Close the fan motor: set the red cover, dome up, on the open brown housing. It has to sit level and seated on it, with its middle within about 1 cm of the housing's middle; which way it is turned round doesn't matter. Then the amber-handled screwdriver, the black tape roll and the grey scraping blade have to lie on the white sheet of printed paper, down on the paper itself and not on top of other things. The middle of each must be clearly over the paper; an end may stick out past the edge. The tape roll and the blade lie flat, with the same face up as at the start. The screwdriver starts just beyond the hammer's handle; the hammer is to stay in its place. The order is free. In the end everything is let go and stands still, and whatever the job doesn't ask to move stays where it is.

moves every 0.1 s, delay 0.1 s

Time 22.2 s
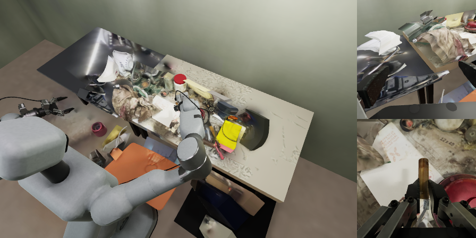C560 R497750417481582554594499533017e513650292 L333730412575526561562503422101e269698277

R479543523498494499490
R486545518
R491538510e499528515
R493529506e500524509
R498519505
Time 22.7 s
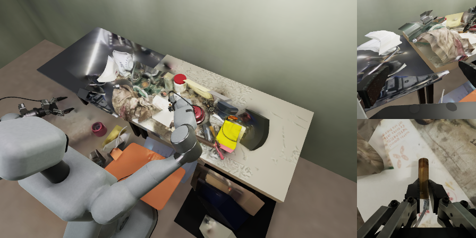C560 R487770426478584550591499542017e508661309 L333730412575526561562503422101e269698277

R500514503
R501506502
R501502501
hold
hold
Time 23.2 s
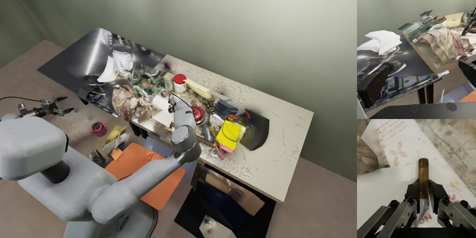C560 R487774427478583550591500541017e508665310 L333730412575526561562503422101e269698277

hold
R500499501501500500540
R500499501501500500540
R500491500500500500540
R499483500500500501526
R493476514503503502513
R487475526506506502506
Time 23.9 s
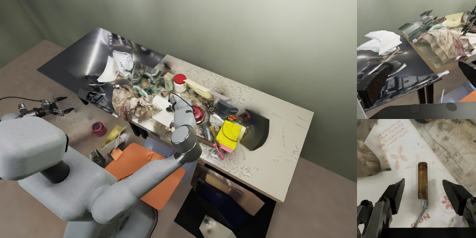C560 R487770428478582552592499540064e507664310 L333730412575526561562503422101e269698277

R477482537508506503500
R472489544509507504500
R476499540507506503500
R481503534506505502500e491526516
R489503525504504502500e494523510
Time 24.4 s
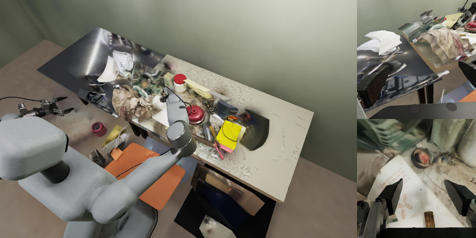C560 R477763448481573565596499529068e503668316 L333730412575526561562503422101e269698277

R490504516502503502500
R497501509
R498500503
hold
hold
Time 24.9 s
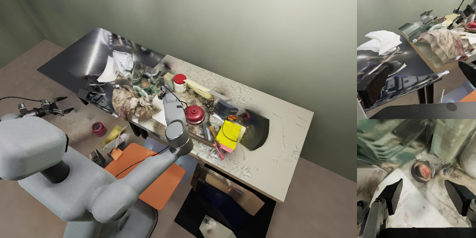C560 R474764454483571568597499526068e501674320 L333730412575526561562503422101e269698277

hold
R499505505
R498510510
R495517514
R496520517
R498517515e488523511
R500513512e491521507
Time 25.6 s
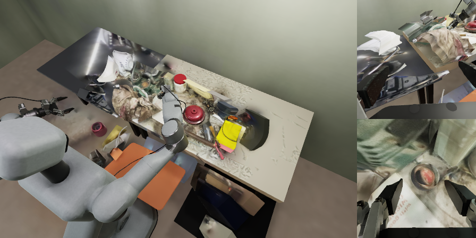C560 R472771460482571568597499526068e496679325 L333730412575526561562503422101e269698277

R499510510
R497509508
R499505504
R501501501
hold
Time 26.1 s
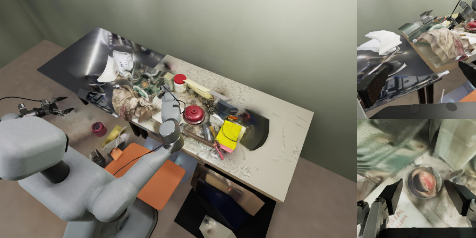C560 R471775464483571568597499525068e492686328 L333730412575526561562503422101e269698277

hold
hold
R500500500500500500460
R500500500500501500460
R500500500500501500460
R499500500500500501460
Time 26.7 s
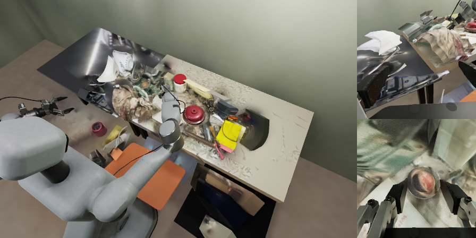C560 R471775464483571568597499525053e492685328 L333730412575526561562503422101e269698277

R500500500500500501460
R501501500500500500460
R500492496
R500483493
R499481480
